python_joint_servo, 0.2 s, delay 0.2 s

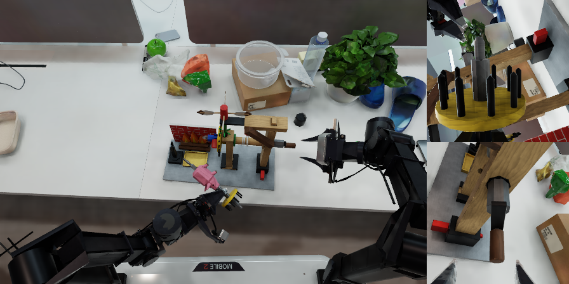R joints -18 91 63 -52 -63 -110, 329 -248 166, 34 83 -45, 89 -13 43, 44. L joints -58 87 15 66 -5 108, 219 -12 140, 60 -79 -12, 17 28 -95, 12. Camera -20 -14 863, 48 3 -88, -2 -100 -4
right.servo_j([-0.314, 1.590, 1.097, -0.915, -1.096, -1.928])
right.gripper.move(0.044)
left.servo_j([-1.009, 1.514, 0.269, 1.144, -0.091, 1.886])
left.gripper.move(0.012)

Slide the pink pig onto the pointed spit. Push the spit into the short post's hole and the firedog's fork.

right.servo_j([-0.324, 1.626, 1.104, -0.876, -1.114, -1.989])
right.gripper.move(0.043)
left.servo_j([-1.009, 1.456, 0.303, 0.944, -0.353, 1.685])
left.gripper.move(0.000)
